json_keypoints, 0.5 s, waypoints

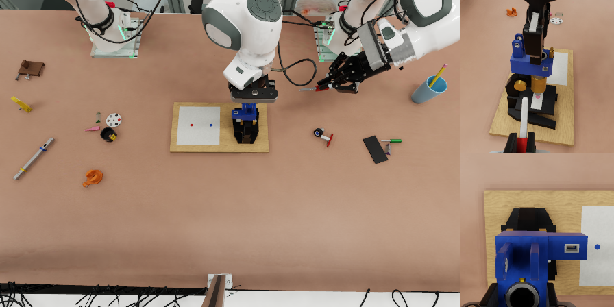R 411 85 223, 0 -1 -100, 0 -100 1, 46. L 395 304 288, 11 -76 -64, -99 -14 1, 13. Camera 840 27 936, -32 0 -95, -1 100 0
{"right": {"points": [411.0, 86.1, 342.6, 410.7, 117.9, 222.3, 410.7, 51.9, 223.0]}, "left": {"points": [382.6, 394.7, 365.6, 378.8, 301.2, 288.6, 411.5, 306.0, 288.3]}}

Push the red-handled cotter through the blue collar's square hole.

{"right": {"points": [410.9, 86.1, 342.9, 410.7, 98.0, 222.8, 410.7, 71.8, 223.1]}, "left": {"points": [393.2, 299.0, 297.8, 381.1, 207.6, 220.3, 401.5, 207.6, 219.8]}}
